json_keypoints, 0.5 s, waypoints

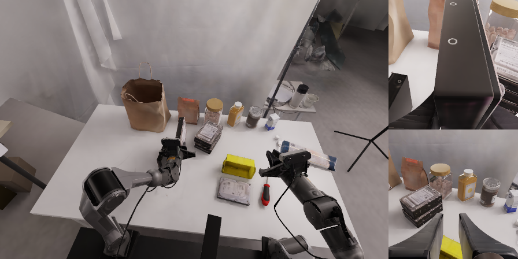R 250 -230 325, 91 27 -31, 29 -96 0, 16. L 383 113 149, 92 -9 -38, -5 -99 12, 26. Camera -117 25 871, 64 3 -77, 8 -100 2
{"right": {"points": [141.0, -262.6, 362.6, 245.1, -212.6, 325.1, 255.3, -246.7, 325.2]}, "left": {"points": [272.7, 123.1, 194.6, 382.3, 90.1, 152.2, 384.4, 135.2, 146.7]}}

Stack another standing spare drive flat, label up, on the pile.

{"right": {"points": [141.1, -262.7, 362.6, 245.2, -212.8, 325.1, 255.4, -246.8, 325.1]}, "left": {"points": [348.8, 84.7, 242.1, 447.2, 33.8, 194.8, 446.0, 48.2, 181.0]}}
